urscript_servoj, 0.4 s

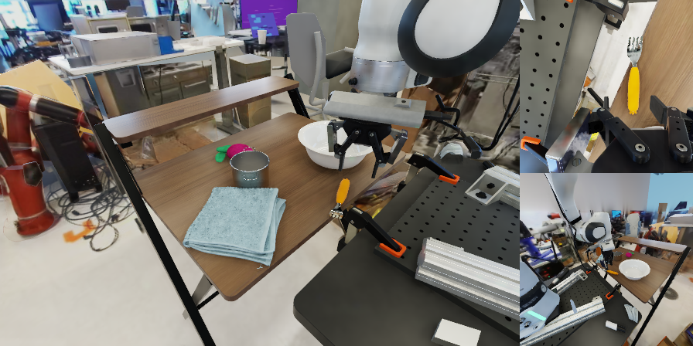R joints -1 15 5 -153 -8 168 78, 404 42 81, -2 1 -100, 92 39 -1, 62. Camera 198 469 383, 63 -52 -57, -65 -76 -3
servoj([-0.0252, 0.2598, 0.0910, -2.6709, -0.1401, 2.9335, 1.3633])
rq_move(76)

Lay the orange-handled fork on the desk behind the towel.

servoj([-0.0093, 0.2708, 0.0760, -2.6593, -0.1595, 2.9452, 1.3924])
rq_move(74)
